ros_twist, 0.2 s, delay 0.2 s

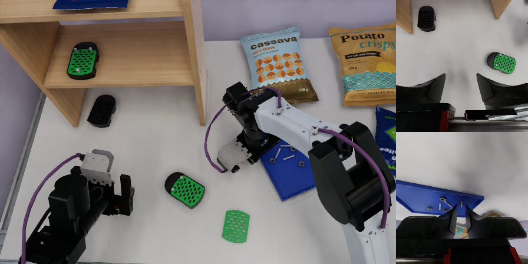R 380 -120 21, 6 -8 -100, 78 63 -1, 20. L 233 260 87, 81 -14 -58, -17 -99 0, 82. Camera -14 -12 852, 46 9 -88, 4 -100 -8

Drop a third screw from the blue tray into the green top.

right_twist: {linear: {x: 0.000, y: 0.003, z: 0.001}, angular: {x: 0.00, y: 0.00, z: 0.00}}
right_gripper: {position: 0.021}
left_twist: {linear: {x: 0.000, y: 0.000, z: 0.000}, angular: {x: 0.00, y: 0.00, z: 0.00}}
left_gripper: {position: 0.082}
